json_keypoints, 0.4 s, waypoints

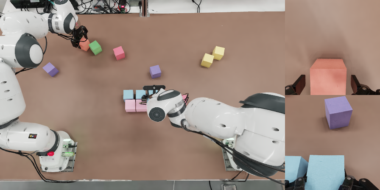R 285 -39 36, 57 0 -82, 3 -100 1, 54. L 687 448 40, 0 0 -100, 90 -43 0, 86. Camera -93 18 1039, 35 1 -94, -1 -100 -1
{"right": {"points": [216.5, -40.0, 134.7, 283.5, -2.3, 35.3, 285.6, -76.6, 36.4]}, "left": {"points": [687.1, 447.7, 160.0, 734.8, 424.9, 40.0, 639.2, 470.7, 40.1]}}

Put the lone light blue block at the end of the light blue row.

{"right": {"points": [215.9, -41.6, 136.0, 283.1, -23.9, 36.7, 283.8, -58.1, 37.0]}, "left": {"points": [687.8, 446.6, 159.0, 735.5, 423.9, 38.9, 639.9, 469.7, 39.1]}}
